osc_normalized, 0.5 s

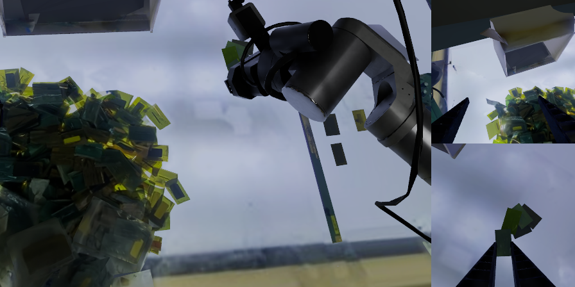R 508 -110 39, 44 12 -89, 45 -89 10, 22. L 445 320 227, 81 -21 -55, -27 -96 -3, 103. Camera 159 193 847, 26 -27 -93, -15 -96 24

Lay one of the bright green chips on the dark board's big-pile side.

[-0.194, -0.127, 0.087, 0.036, 0.016, -0.161, 0.70, 0.000, 0.000, 0.000, 0.000, 0.000, 0.000, -1.00]
